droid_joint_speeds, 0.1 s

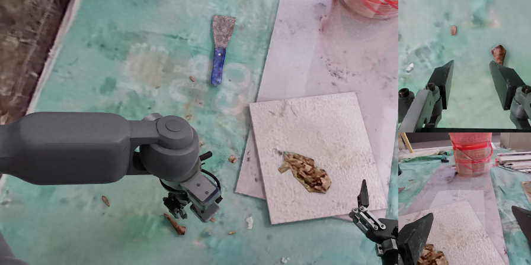R joints -101 76 34 128 13 -12 -1, 417 -216 193, 95 14 -26, 15 -99 0, 88. L joints -2 -36 63 -118 4 32 65, 289 135 68, -8 -15 -99, -88 48 0, 41. Camera 93 59 1028, 36 11 -93, 30 -96 0

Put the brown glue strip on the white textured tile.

[0.00, 0.00, 0.00, 0.00, 0.00, 0.00, 0.00, 0.00, 0.08, 0.23, 0.06, -0.09, 0.06, -0.11, -0.08, 0.55]
